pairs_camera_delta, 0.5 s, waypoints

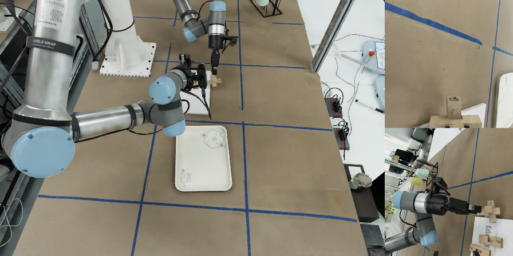R -2 -239 1064, 28 -42 86, 12 91 40, 46. L 107 -272 1317, -5 99 13, 6 14 -99, 20. Camera 998, 0 -57 -82

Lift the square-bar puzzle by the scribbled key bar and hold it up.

R: position x=+17 y=-27 z=+29 rotation rx=+7.3 ry=-13.1 rz=+31.2 grip=+1 | L: position x=-8 y=-46 z=-20 rotation rx=-6.9 ry=+37.6 rz=-0.1 grip=-20
